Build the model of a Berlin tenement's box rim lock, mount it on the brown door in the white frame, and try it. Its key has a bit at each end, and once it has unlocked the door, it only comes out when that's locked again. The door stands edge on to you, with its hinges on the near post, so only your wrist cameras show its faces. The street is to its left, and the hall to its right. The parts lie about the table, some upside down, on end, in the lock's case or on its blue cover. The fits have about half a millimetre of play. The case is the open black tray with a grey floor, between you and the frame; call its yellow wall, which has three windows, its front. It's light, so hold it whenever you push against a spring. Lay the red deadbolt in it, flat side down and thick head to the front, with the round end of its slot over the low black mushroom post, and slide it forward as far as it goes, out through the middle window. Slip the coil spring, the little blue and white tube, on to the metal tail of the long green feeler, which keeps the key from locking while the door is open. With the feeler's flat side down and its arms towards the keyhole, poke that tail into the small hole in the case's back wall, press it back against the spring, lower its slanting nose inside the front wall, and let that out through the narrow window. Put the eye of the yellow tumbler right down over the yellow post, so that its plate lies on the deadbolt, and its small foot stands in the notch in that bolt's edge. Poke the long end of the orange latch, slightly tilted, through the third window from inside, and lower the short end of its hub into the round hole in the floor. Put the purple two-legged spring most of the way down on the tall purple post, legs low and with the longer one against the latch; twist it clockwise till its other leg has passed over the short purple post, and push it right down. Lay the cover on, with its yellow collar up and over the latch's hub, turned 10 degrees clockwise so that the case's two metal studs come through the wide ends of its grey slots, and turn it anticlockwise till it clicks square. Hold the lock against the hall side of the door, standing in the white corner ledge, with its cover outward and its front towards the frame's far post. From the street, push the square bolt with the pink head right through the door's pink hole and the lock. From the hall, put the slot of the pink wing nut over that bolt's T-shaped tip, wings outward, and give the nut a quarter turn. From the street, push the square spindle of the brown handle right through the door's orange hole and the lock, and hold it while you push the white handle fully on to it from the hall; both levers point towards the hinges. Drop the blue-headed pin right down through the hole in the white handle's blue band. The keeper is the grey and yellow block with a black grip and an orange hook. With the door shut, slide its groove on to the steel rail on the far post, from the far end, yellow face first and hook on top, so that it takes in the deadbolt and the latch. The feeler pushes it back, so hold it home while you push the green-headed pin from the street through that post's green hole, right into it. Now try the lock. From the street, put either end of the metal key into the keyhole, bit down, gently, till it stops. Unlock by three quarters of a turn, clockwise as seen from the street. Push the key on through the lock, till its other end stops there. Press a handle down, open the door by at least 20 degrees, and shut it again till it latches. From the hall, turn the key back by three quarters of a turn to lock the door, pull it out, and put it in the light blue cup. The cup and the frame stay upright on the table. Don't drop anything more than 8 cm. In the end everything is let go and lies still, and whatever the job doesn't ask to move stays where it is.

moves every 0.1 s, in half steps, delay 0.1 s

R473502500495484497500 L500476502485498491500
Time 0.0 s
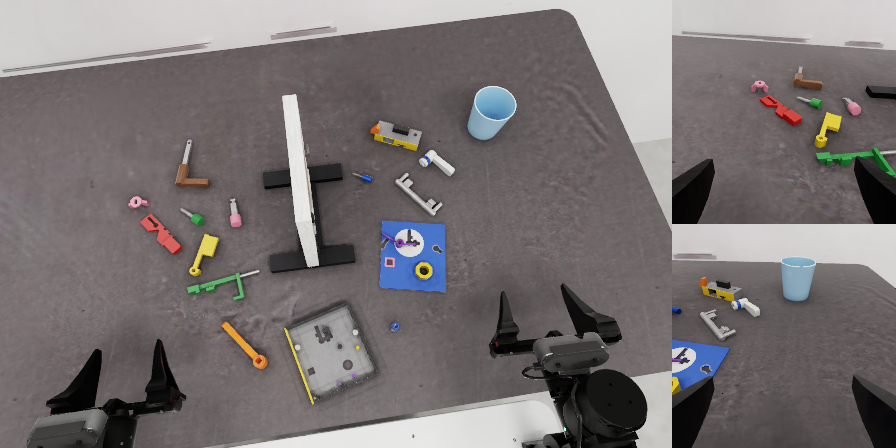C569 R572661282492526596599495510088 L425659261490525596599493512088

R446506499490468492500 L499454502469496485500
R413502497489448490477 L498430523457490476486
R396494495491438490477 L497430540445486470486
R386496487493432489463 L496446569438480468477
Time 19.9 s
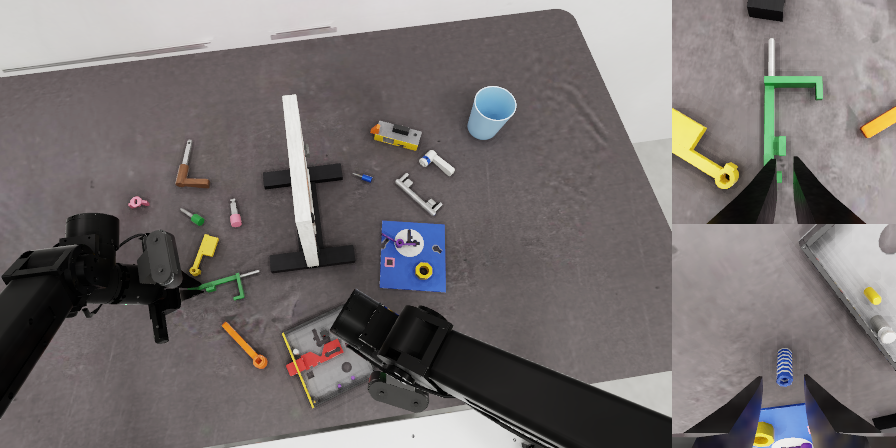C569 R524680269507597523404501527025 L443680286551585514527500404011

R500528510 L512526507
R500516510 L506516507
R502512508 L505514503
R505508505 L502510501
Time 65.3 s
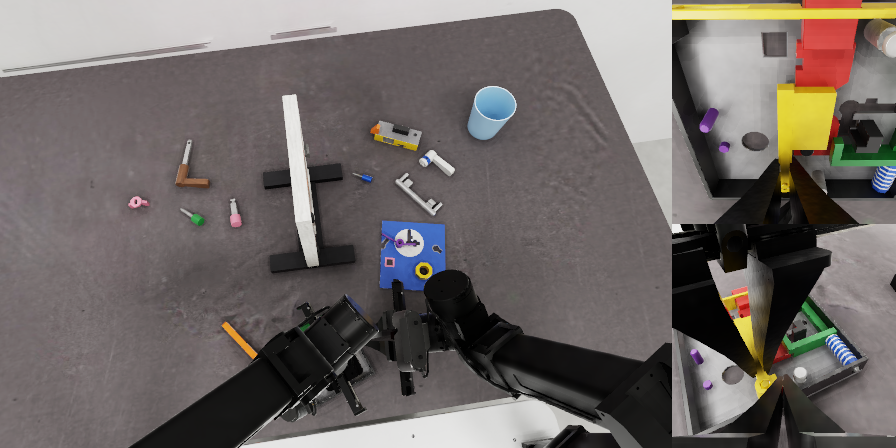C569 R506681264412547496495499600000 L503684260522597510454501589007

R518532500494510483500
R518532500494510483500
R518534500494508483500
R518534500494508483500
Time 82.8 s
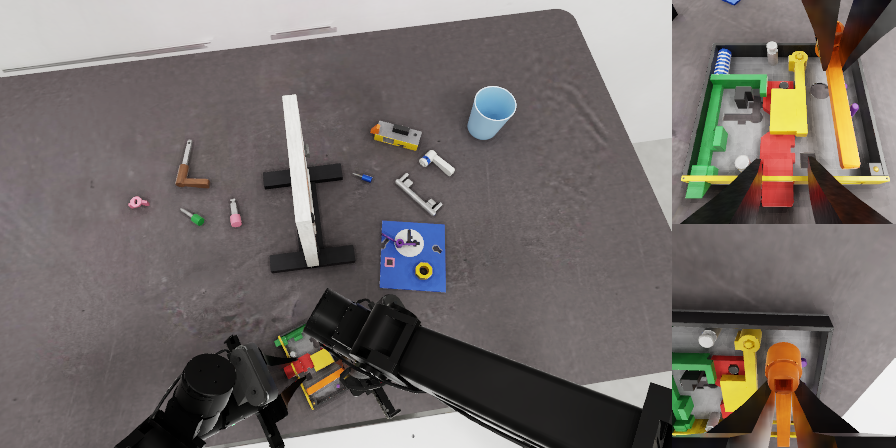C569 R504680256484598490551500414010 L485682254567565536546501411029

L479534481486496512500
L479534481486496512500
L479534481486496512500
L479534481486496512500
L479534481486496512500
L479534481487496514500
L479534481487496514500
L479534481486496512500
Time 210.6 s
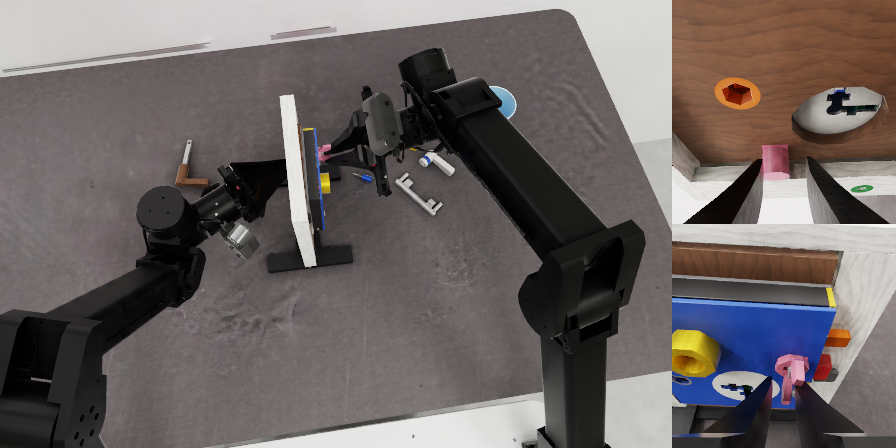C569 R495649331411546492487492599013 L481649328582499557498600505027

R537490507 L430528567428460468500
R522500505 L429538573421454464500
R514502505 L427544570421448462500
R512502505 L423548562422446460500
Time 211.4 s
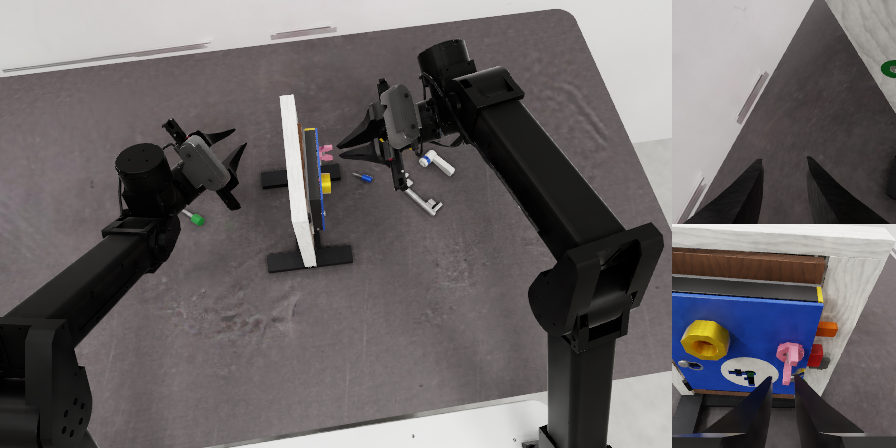C569 R501645331411545493488492599013 L456661348548533581555561443027

R505502503 L406552511438428464500
R502502501 L403550501440426465500
L403544491445422468500
L403540483447420470500
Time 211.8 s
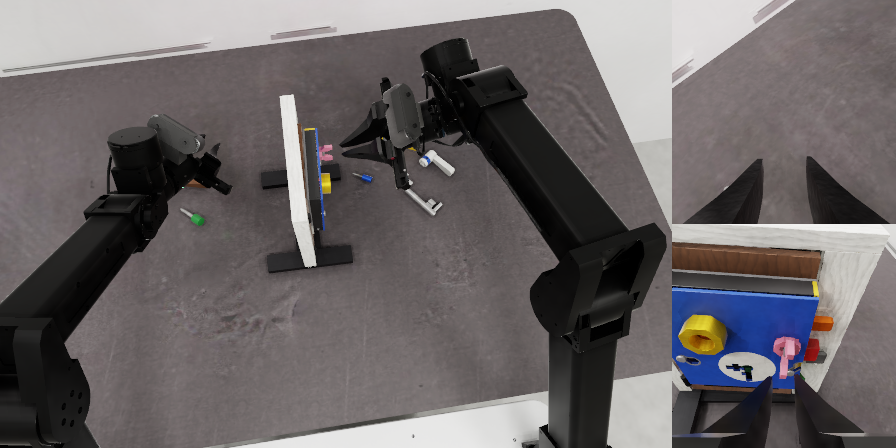C569 R502646332412546494489492599013 L444668351527554580584528453027

L417540481457430478500
L430542484468442485500
L455544501482464494500
L473544515493482498500
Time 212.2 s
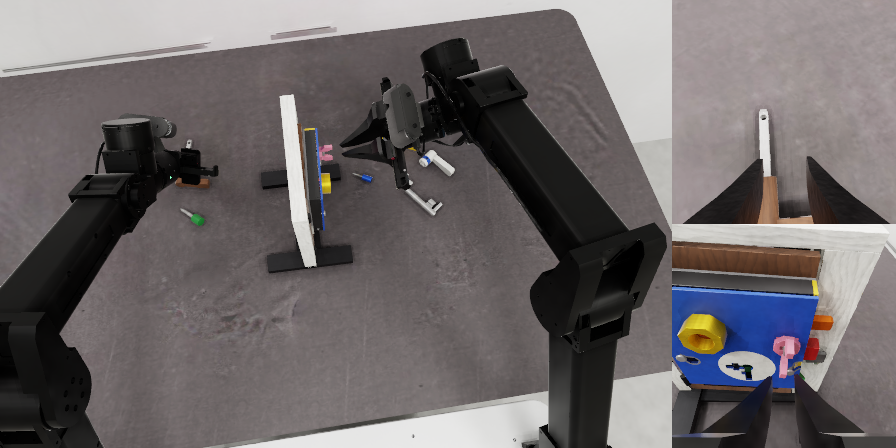C569 R502646332412547494489492599013 L430675348504573568599504489027

L483526515500492500500
L483506508
L483492508505496503500
L483494506503496503500
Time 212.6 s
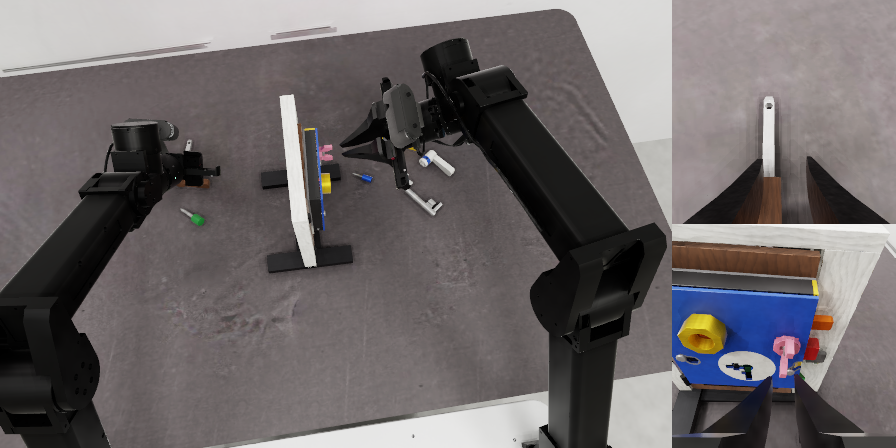C569 R502646332412547494489492599013 L429681349503575566600503493027

L483494506503496503500
L483494506503496503500
L486496503
L492498502
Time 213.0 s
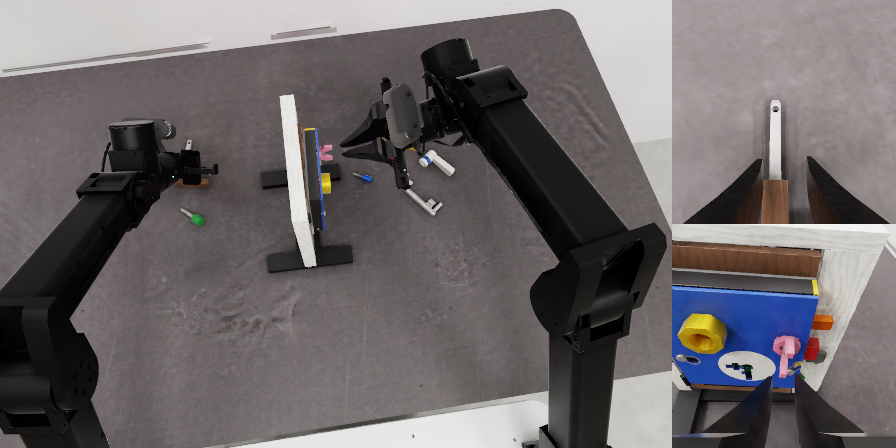C569 R502646332412547494489492599013 L428680350502575566600503494027

hold
hold
hold
L497514513
L495528528
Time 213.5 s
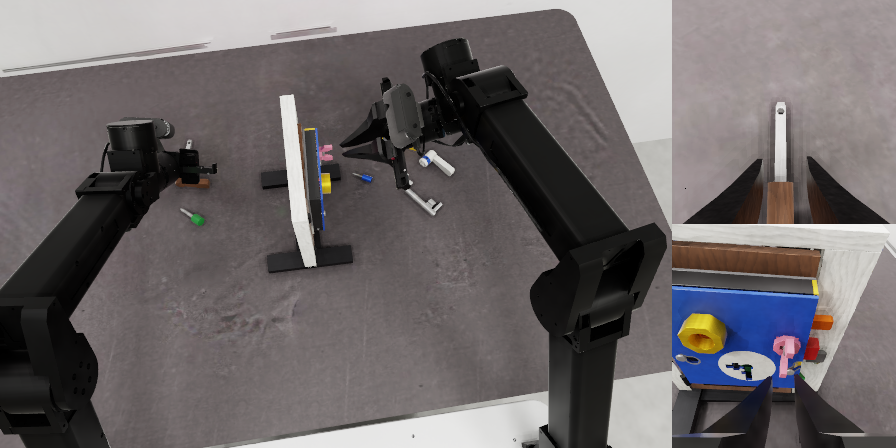C569 R502646332412547494489492599013 L427680350501574567600504494027

L496532526
L499528515
L502514510
L502508508
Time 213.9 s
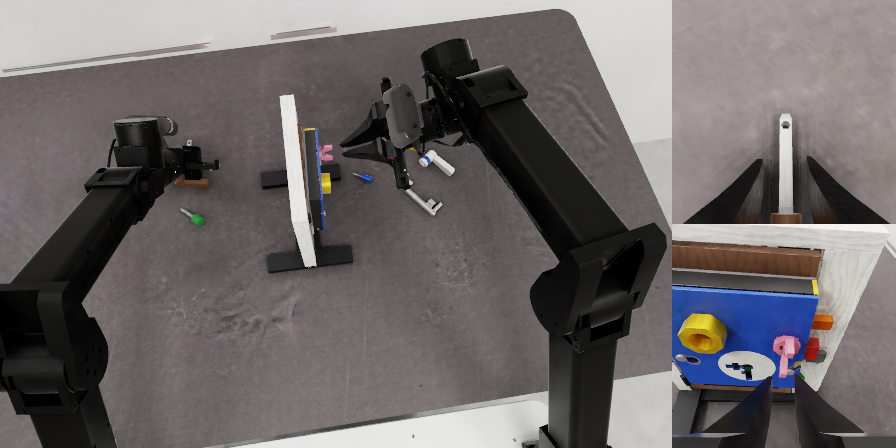C569 R502646332412547494489492599013 L426685354501574567600504495027

L501506504
L502504501
L502504500498500500472
L502504500498500500472
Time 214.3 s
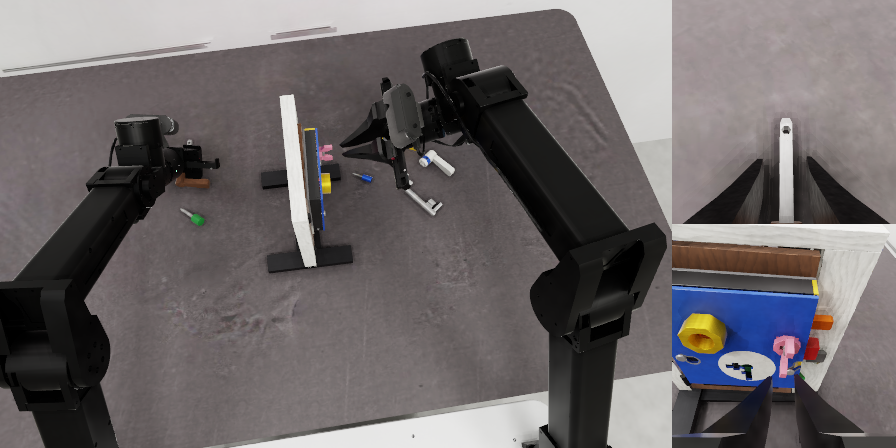C569 R502646332412547494489492599013 L426685355501574567600504495021

L501506498498500500486
L501506498498500500493
L501504498498500500493
L501504498498500500493
L500504498
L500504498
L500504498
L501504498
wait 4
L501474496
L501448494498502500493
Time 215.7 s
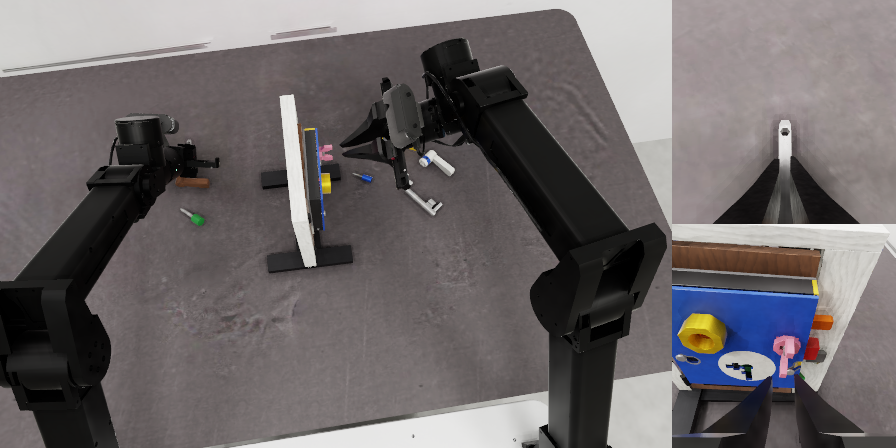C569 R502646332412547494489492599013 L426685355500574567600504495007

L511448454485532508493
L522448421481564515493
L532458397480582511493
L532468389482586509493
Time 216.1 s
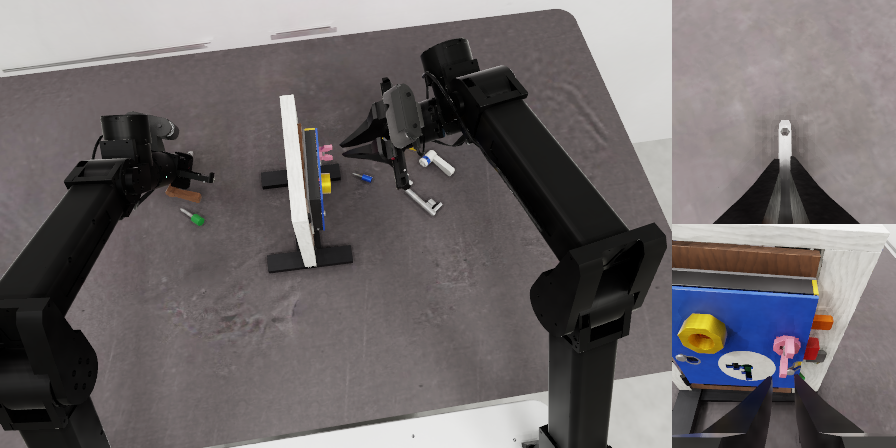C569 R502646332412547494489492599013 L428680347507581558597507478007

L538474388488584503493
L541476389495584497493
L543484391501580489493
L543490391504578484493
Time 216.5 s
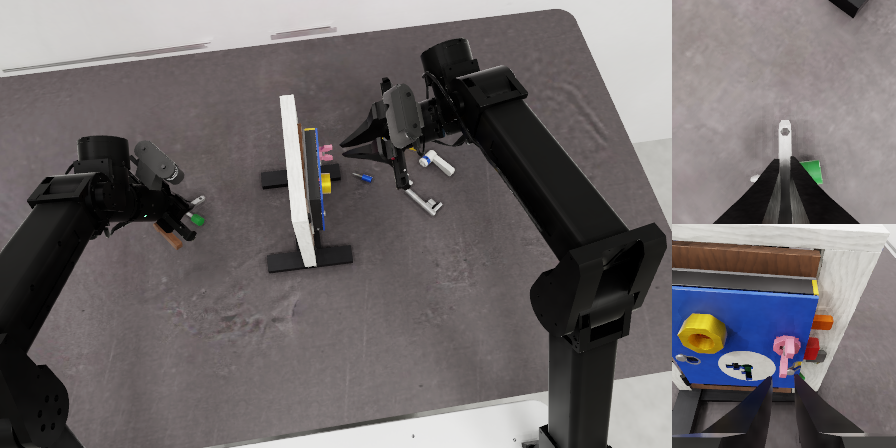C569 R502646332412547494489492599013 L435678321533588534569502427007

L544492394511574479493
L544492396515570476493
L540490412519558475493
L537488425520548474493
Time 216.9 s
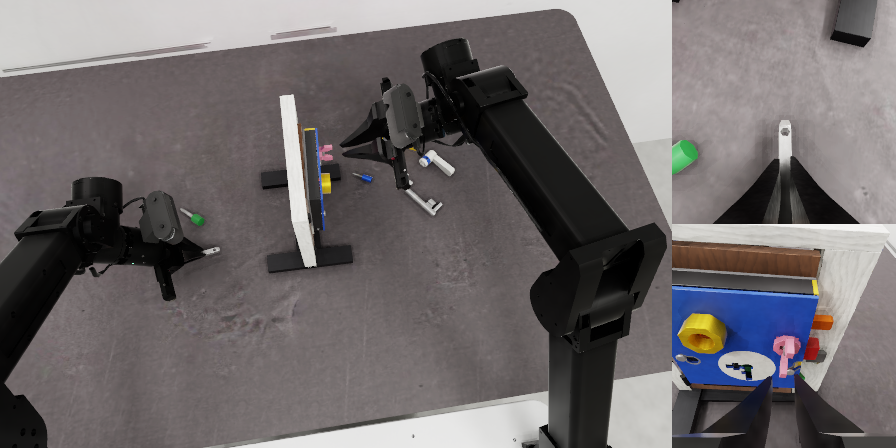C569 R502646332412547494489492599013 L442680300554582516531498405007

L525500459516530482493
L513514486512514489493
L507508504509504494493
L506496507507502494493
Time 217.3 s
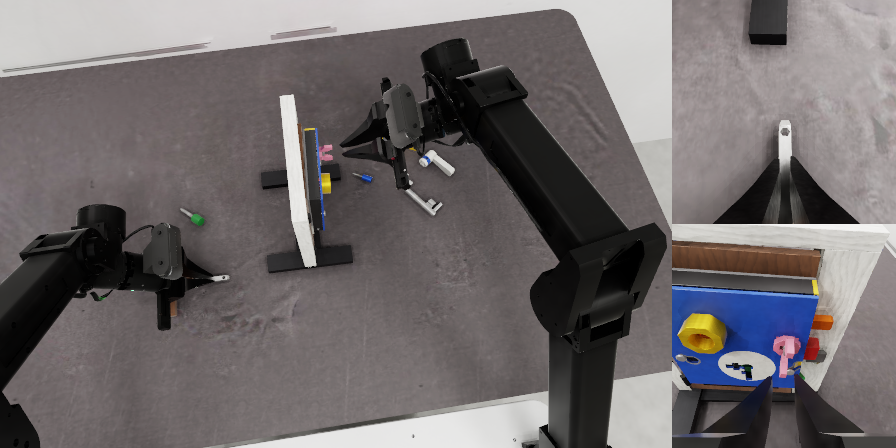C569 R502646332412547494489492599013 L445684291563577510515501401007

L506486507507502494493
L506486507505500495493
L506486507505500495493
L505486505505500495493
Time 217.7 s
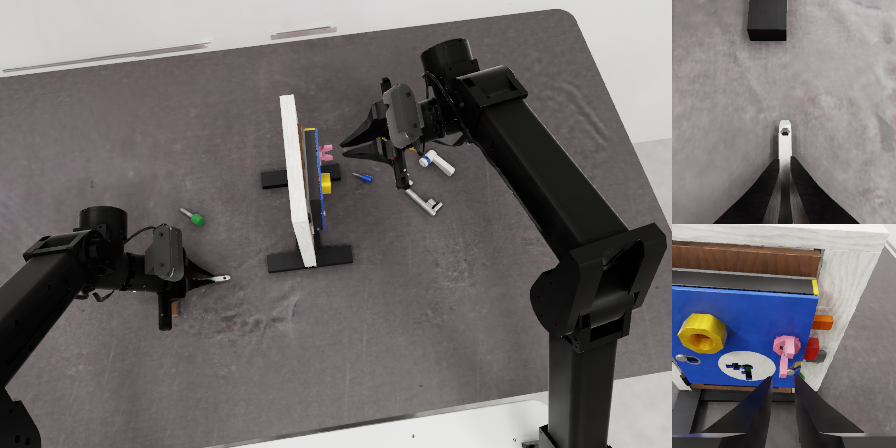C569 R502646332412547494489492599013 L445684292563577511514502401007

L503488503
L501490504
L500492502
L500496502
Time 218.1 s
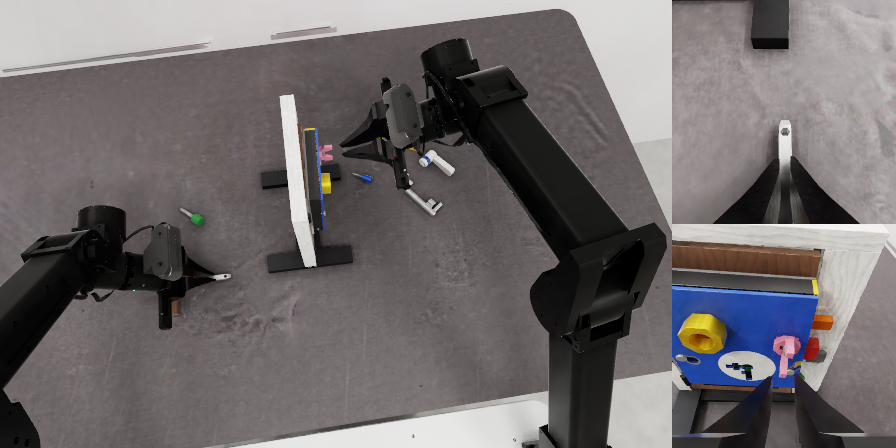C569 R502646332412547494489492599013 L446683292565575512514503401007

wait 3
L500504500
L502510500
L502516500
L502518500498500499493
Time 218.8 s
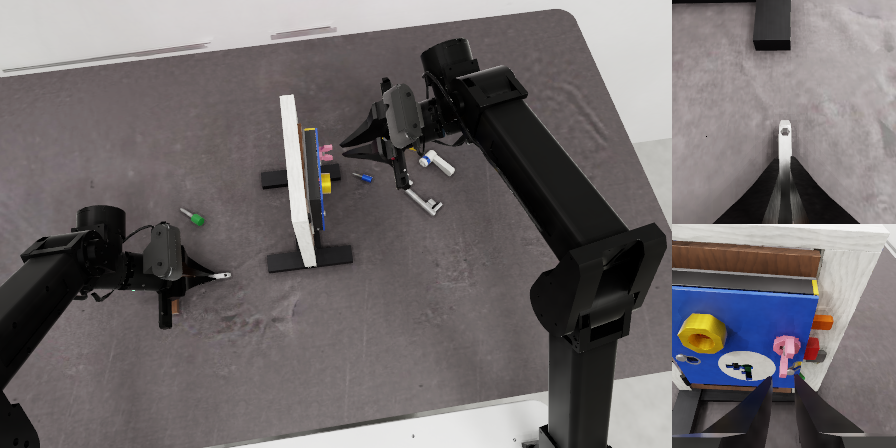C569 R502646332412547494489492599013 L446683292565575513514505401007

L502516500
L502510500
L502504500
L501506498
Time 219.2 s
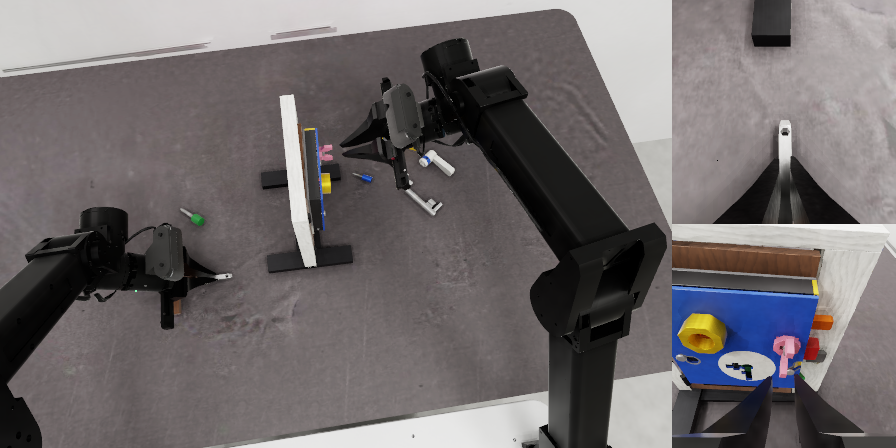C569 R502646332412547494489492599013 L446685292565575512514504401007

L501506498
L500506498
L500504498
L500504498
L500504498
L500504498
L498504499
L498504499
L498504499
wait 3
L500502500
L500500500500500500493
L498500500500500500514
L500500500500500500508
